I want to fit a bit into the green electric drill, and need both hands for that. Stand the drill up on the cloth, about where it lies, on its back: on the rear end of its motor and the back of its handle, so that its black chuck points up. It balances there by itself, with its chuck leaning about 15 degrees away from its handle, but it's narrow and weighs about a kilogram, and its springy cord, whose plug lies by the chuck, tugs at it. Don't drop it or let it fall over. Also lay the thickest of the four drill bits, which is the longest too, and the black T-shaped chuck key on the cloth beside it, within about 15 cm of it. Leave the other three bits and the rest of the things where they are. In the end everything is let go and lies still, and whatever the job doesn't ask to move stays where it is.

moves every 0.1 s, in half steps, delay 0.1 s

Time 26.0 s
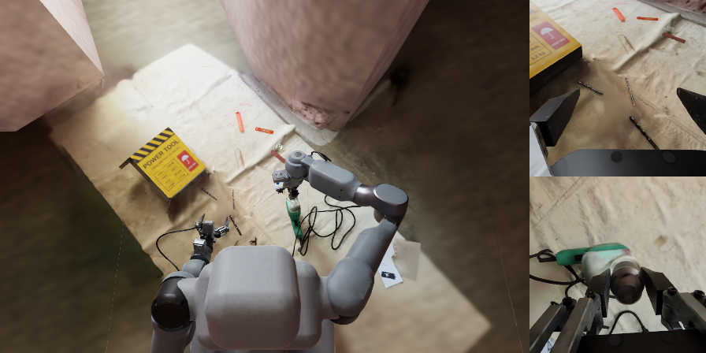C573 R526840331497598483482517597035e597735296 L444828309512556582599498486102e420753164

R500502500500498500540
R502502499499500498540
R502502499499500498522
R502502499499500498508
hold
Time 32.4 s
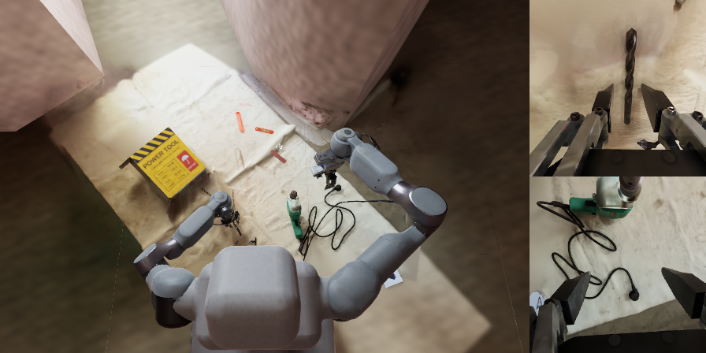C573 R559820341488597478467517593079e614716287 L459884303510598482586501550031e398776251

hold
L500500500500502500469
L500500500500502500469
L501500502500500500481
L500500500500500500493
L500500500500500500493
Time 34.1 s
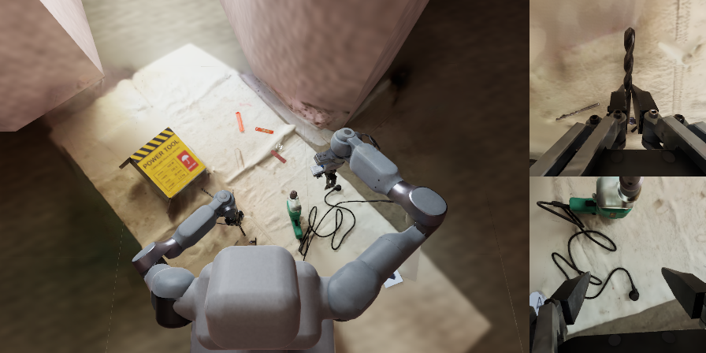C573 R559820341488597478467517593079e614716287 L469874302513598483589496545008e400776253

L638490483508526483493
L644494485508526480493
L634502485505524482493
L624510487504522485493
L593526495505514489493
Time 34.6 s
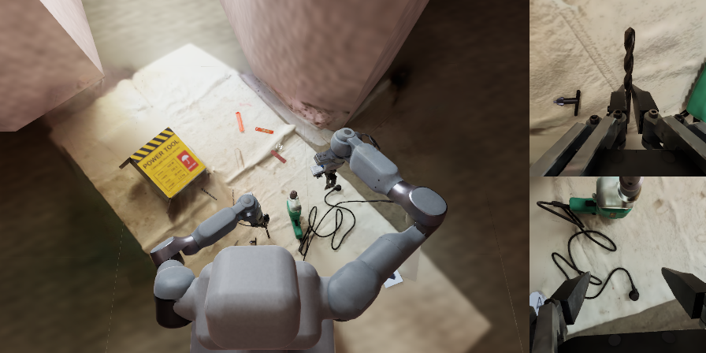C573 R559820341488597478467517593079e614716287 L507874299526595485595477523008e413781260

L568540498504508495493e546504532
L536546500e532498534
L519542504
L505532504
L500518500
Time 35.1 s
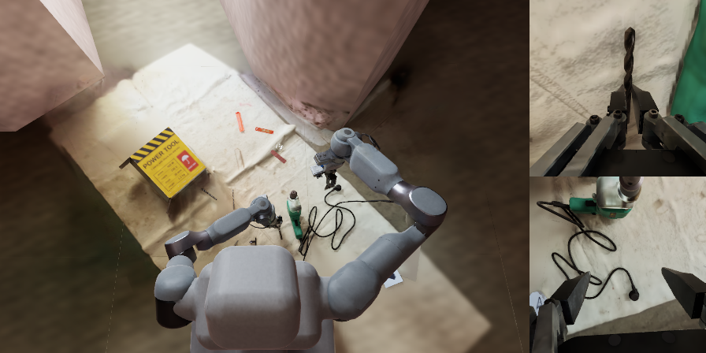C573 R559820341488597478467517593079e614716287 L515882299527595486595476521008e421782264

L500506500e498494516
Le498494516
hold
hold
hold
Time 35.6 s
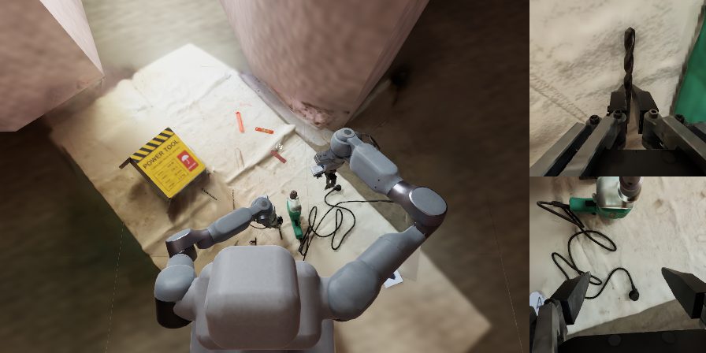C573 R559820341488597478467517593079e614716287 L515883299527595486595476521008e421781266

hold
L498502501500500500523
L500502500500500500523
L500500500498500501518
L500500500500500500505
hold
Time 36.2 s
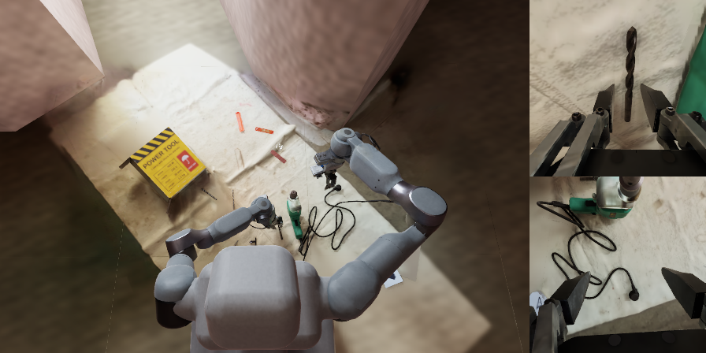C573 R559820341488597478467517593079e614716287 L515883299527595486595476521029e421781266

hold
hold
L497492499
L494484502
L482464498
L470446498
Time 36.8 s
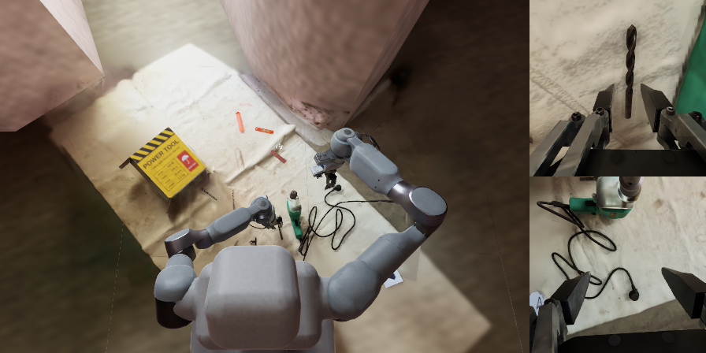C573 R559820341488597478467517593079e614716287 L512879298526595485595477521030e416780264

L458440492497488499500e441484487
L454440482496478501500e435484474
L453458476495462503500
L461470473493448504500
L462482468490438507500
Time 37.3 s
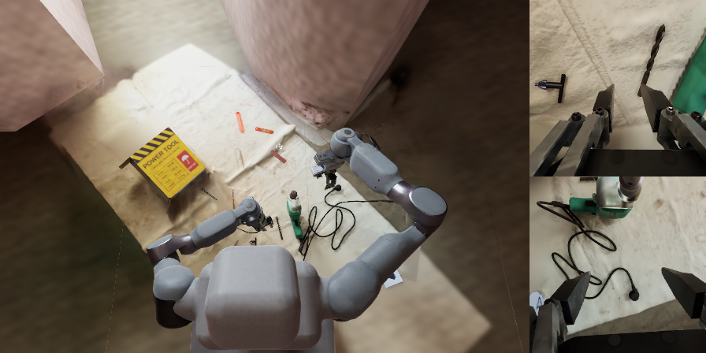C573 R559820341488597478467517593079e614716287 L499869294527596490583483553030e404778255

L464486471490434507500
L466490470489434505500
L464490471489434505500
L462490472490432507500
L462490472490432507500
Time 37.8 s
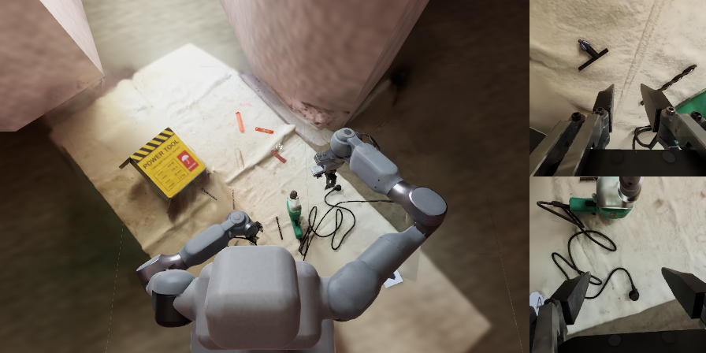C573 R559820341488597478467517593079e614716287 L490867288524597496542493590030e400779238

L466492475492438506500
L468492478492444506500e524508410
L479492483495460503500e534512417
L491494487496472501500
L495496496497486499500
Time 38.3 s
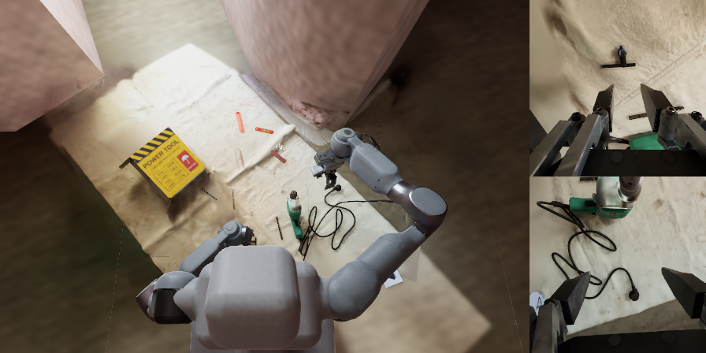C573 R559820341488597478467517593079e614716287 L483866282520598500500500600030e402780221

Le511504488
Le511504491
hold
hold
hold
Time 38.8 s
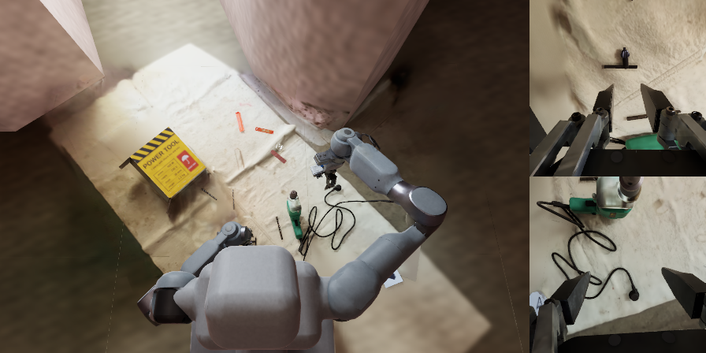C573 R559820341488597478467517593079e614716287 L483866283521598500499500600030e405781217

L496516501
L490532499
L486562493498502501500e535510467
L487580494e550514464
L491576489
L494560494
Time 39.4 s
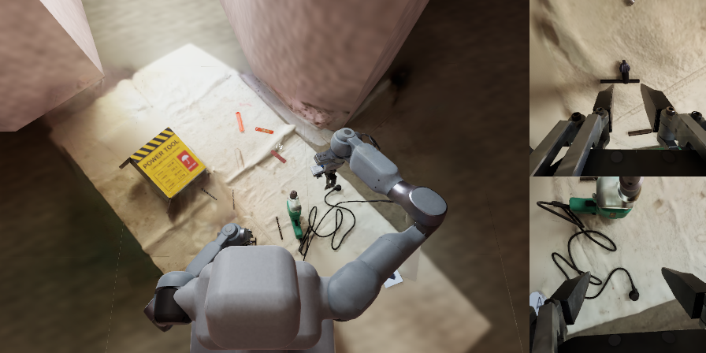C573 R559820341488597478467517593079e614716287 L481879282521598500500500600030e411782213

L501536497
L502520499e522506490
L500508500e518504491
L499504496
L496502498
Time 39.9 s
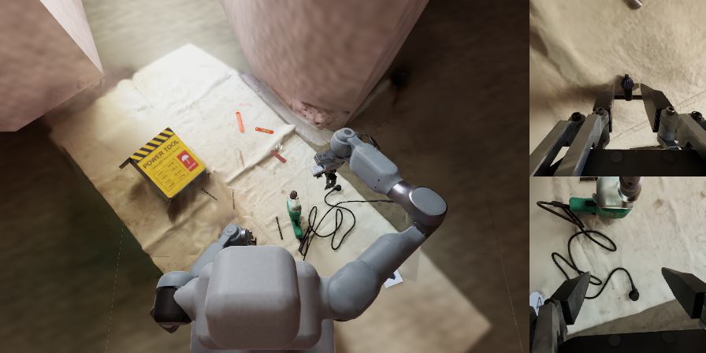C573 R559820341488597478467517593079e614716287 L482884282521598500500500600030e415784212

hold
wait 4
L500500500500500500470
L500500500500500500470
L500500500500500500482
L500500500500500500488
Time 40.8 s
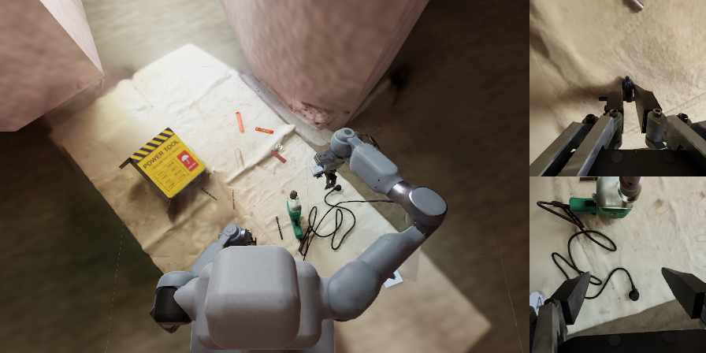C573 R559820341488597478467517593079e614716287 L481884282521598500500500600013e414784212

L500500500500500500488
L500500500500500500488
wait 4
L502486503
L504470507
L515450533
L526440553
L546454590e543524565
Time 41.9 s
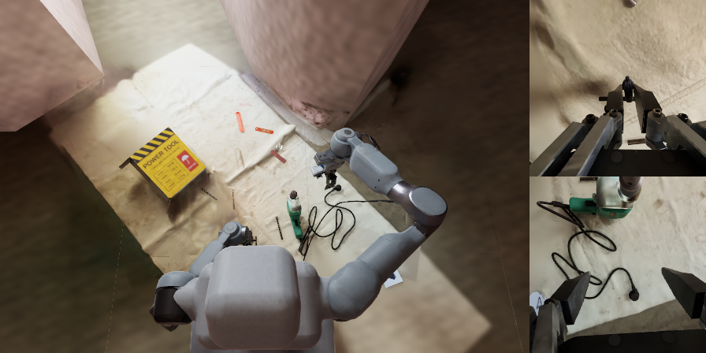C573 R559820341488597478467517593079e614716287 L484875289520598499500501600013e418785220

L559476610e563530588
L562490625
L557500628
L562506617
L558512608
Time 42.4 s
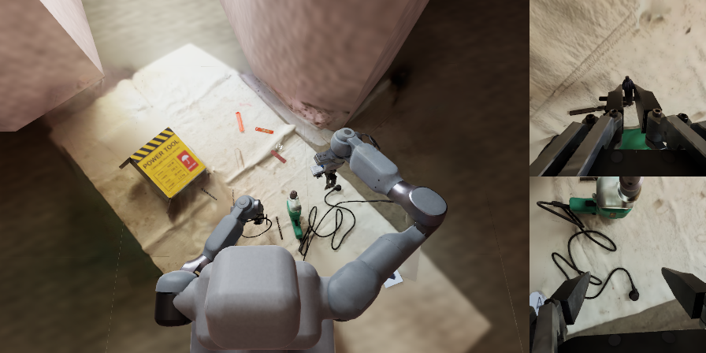C573 R559820341488597478467517593079e614716287 L499873316521598500500500600013e431789240

L550528575e541488590
L544540548e528486570
L525548519
L522542507
L509528499
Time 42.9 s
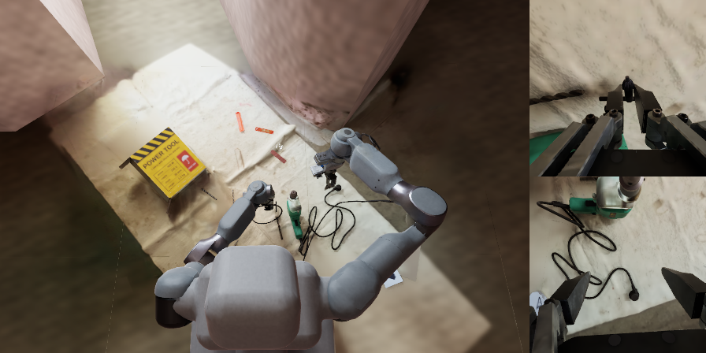C573 R559820341488597478467517593079e614716287 L508882328521598500500500600013e440787256

L504516499e492494517
L502504503e487496516
L496500505
hold
hold
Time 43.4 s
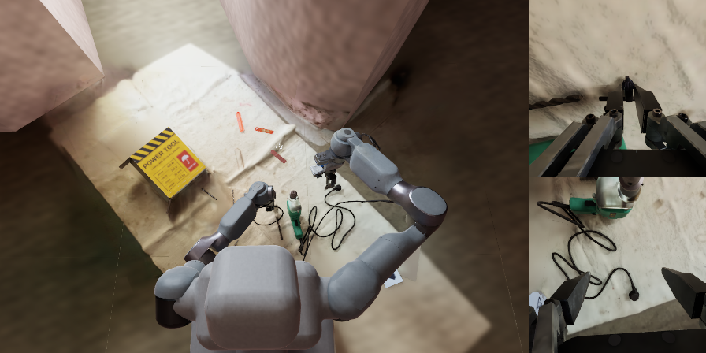C573 R559820341488597478467517593079e614716287 L509884328521598499500500600013e440787257

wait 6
L500500500500500500518
L500500500500500500518
L500500500500500500515
hold
hold
hold
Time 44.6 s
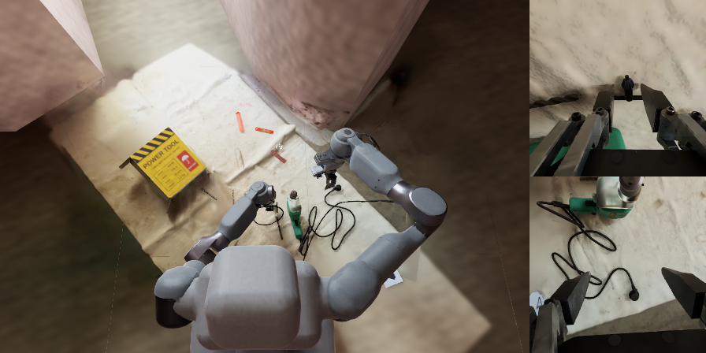C573 R559820341488597478467517593079e614716287 L509884328521598500500500600030e439787257

hold
L497494499
L496486501
L486472497
L477460494
L458452492e439496495
L448448487e428494493
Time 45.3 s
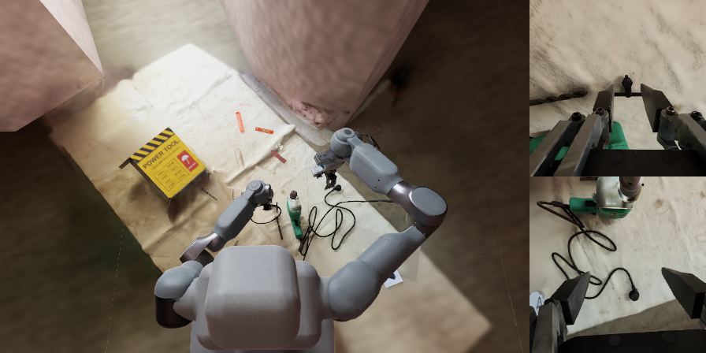C573 R559820341488597478467517593079e614716287 L504876326521598499499501600030e433786256

L441448487
L447446485
L459460489
L472472494
L491486494
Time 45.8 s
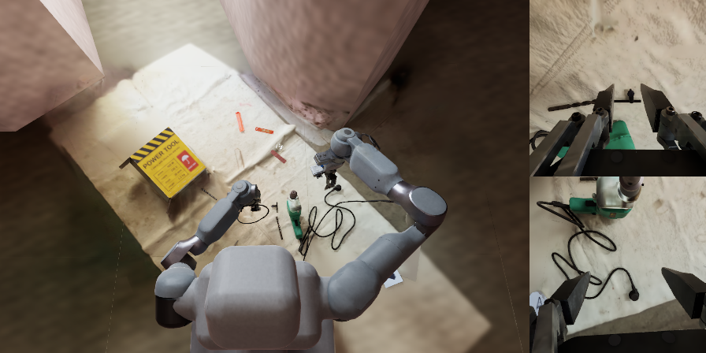C573 R559820341488597478467517593079e614716287 L491865324521598500500500600030e419785254

L496496498
hold
hold
hold
hold
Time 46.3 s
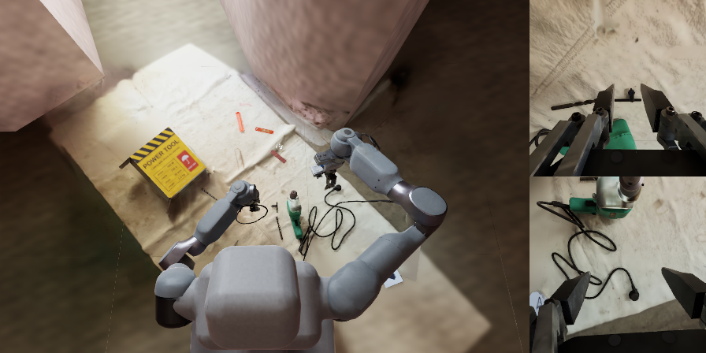C573 R559820341488597478467517593079e614716287 L491865324521598500500500600030e418784253

hold
hold
hold
hold
hold
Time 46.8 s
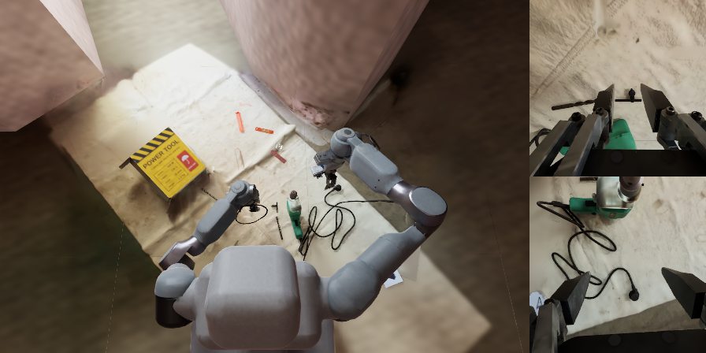C573 R559820341488597478467517593079e614716287 L491865324521598500500500600030e418784253

hold
hold
hold
hold
hold
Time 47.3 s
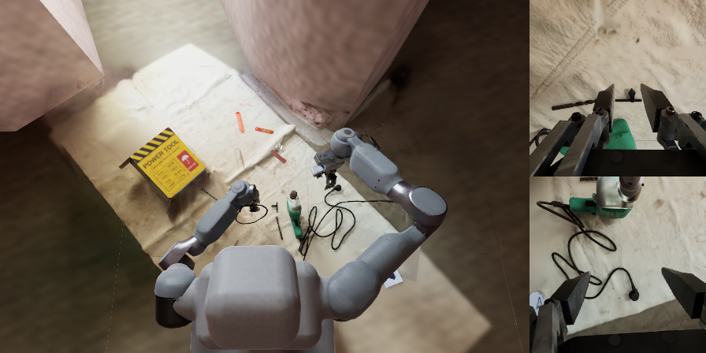C573 R559820341488597478467517593079e614716287 L491865324521598500500500600030e418784253

done
